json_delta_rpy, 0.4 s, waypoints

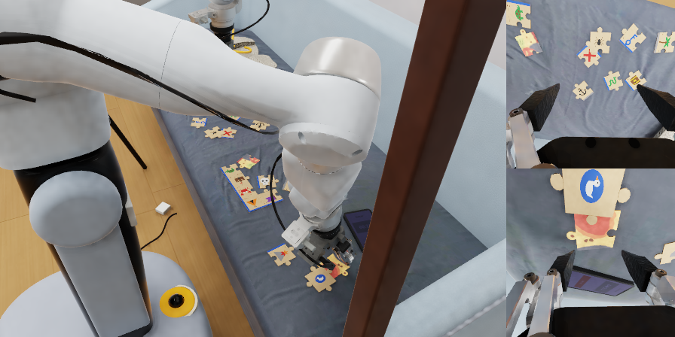R 507 -182 26, 37 10 -92, -26 96 0, 61. L 464 435 181, 0 0 -100, -19 98 0, 97. Camera 81 -682 823, 30 70 -64, 92 -40 -1

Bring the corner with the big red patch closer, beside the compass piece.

{"right": {"position": {"x": 2.0, "y": -3.8, "z": -10.0}, "rotation": {"roll": 0.0, "pitch": 0.1, "yaw": -0.2}, "grip": 0.64}, "left": {"position": {"x": -0.1, "y": -0.1, "z": -0.1}, "rotation": {"roll": 0.1, "pitch": 0.1, "yaw": 0.0}}}
